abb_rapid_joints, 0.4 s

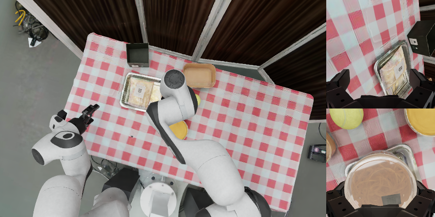R joints 22 33 14 -94 -7 126 100, 563 138 144, -2 3 -100, -96 29 3, 77. L joints 42 -13 -10 -160 -84 147 -10, 389 433 156, 62 -21 -75, 71 -24 66, 85. Camera 379 113 1309, 10 3 -99, 29 -96 0
T_ROB_R: MoveAbsJ [22.0,33.0,14.0,-94.1,-6.9,126.0,100.0], vmax, fine, tool0;
T_ROB_R: g_MoveTo 77.4;
T_ROB_L: MoveAbsJ [42.3,-12.8,-10.0,-159.7,-83.9,146.9,-9.7], vmax, fine, tool0;
T_ROB_L: g_MoveTo 84.7;

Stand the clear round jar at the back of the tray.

T_ROB_R: MoveAbsJ [27.4,46.7,11.9,-79.6,-10.2,125.1,105.2], vmax, fine, tool0;
T_ROB_R: g_MoveTo 37.5;
T_ROB_L: g_MoveTo 85.0;
